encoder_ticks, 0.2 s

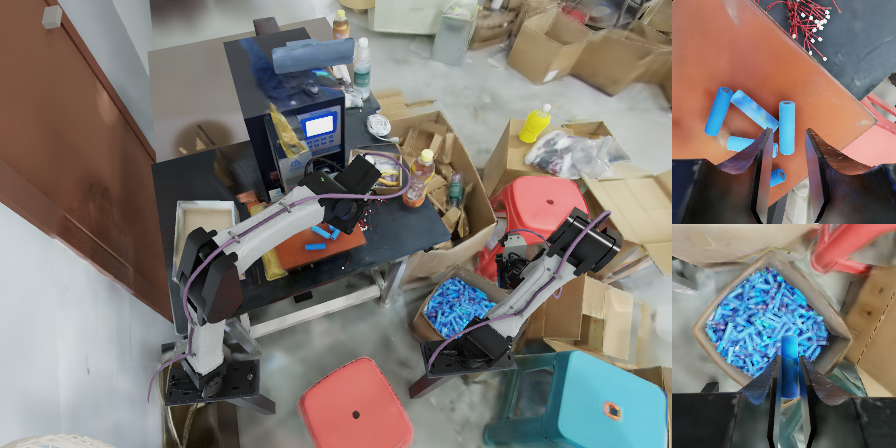R joints -52 126 29 43 -27 -44, 244 -520 -119, 68 -13 -72, -4 -99 15, 14. L joints -52 114 103 -53 -16 -10, 313 -32 152, 49 -17 -86, -57 -81 -17, 26. Camera -150 12 887, 53 -4 -85, -10 -100 -2
1458,3478,2375,2542,1740,1548,14,1456,3342,3224,1447,1861,1931,26

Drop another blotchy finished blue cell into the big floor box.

1459,3479,2374,2543,1747,1551,29,1458,3347,3213,1465,1865,1933,26
